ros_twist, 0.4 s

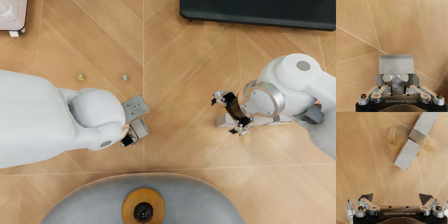R 417 -238 184, 0 0 -100, -87 -49 0, 88. L 391 40 122, 6 -13 -99, -88 -47 0, 19. Camera 306 -3 776, 21 -12 -97, -5 -99 11

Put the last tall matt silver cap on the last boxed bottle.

right_twist: {linear: {x: 0.000, y: 0.000, z: 0.000}, angular: {x: 0.00, y: 0.00, z: 0.00}}
right_gripper: {position: 0.088}
left_twist: {linear: {x: 0.000, y: 0.001, z: -0.033}, angular: {x: 0.00, y: 0.00, z: 0.00}}
left_gripper: {position: 0.012}
